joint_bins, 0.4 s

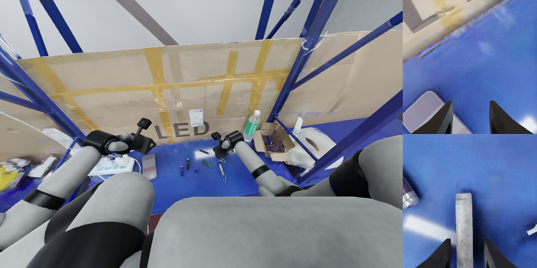R joints -2 6 -25 -98 -2 73 -12, 510 -35 16, 31 23 -92, 50 -87 -5, 24. L joints 29 69 34 -137 58 53 -14, 460 307 175, 58 -28 -77, -42 -91 1, 27. Torso joints 696. Base. Camera 66 62 652, 70 1 -72, 0 -100 -1

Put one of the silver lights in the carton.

126 126 128 134 127 124 128 64 128 128 128 128 128 128 128 73 128 128 128 128
